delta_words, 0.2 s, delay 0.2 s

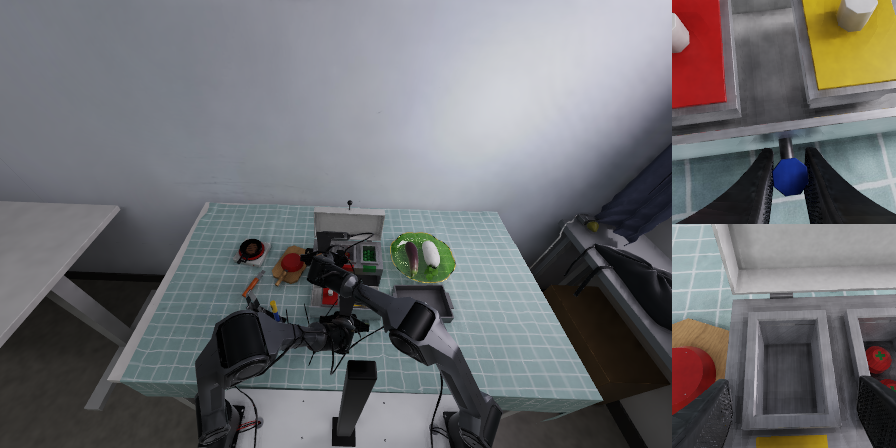R -17 713 556, 4 66 75, 100 0 -5, 70. L 50 817 382, 10 81 57, 98 0 -17, 17. Camera 865, 2 71 70, 100 -2 0

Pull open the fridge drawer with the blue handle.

R away 1 tipaway 0 open 1 L right 0 close 12
